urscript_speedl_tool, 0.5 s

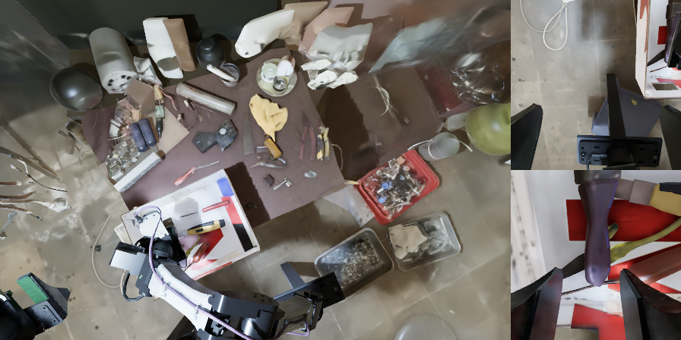R -254 899 -94, -17 95 26, 91 6 40, 42. L -410 585 -155, -20 87 44, 92 2 39, 87. Camera 990, 0 99 17, 100 0 0

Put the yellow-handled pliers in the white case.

speedl(in_tool([0.077, 0.197, -0.130, -0.05, 0.04, 0.05]), a=5) # right
rq_move(132) # right
speedl(in_tool([0.000, 0.000, 0.000, 0.00, 0.00, 0.00]), a=5) # left
rq_move(0) # left
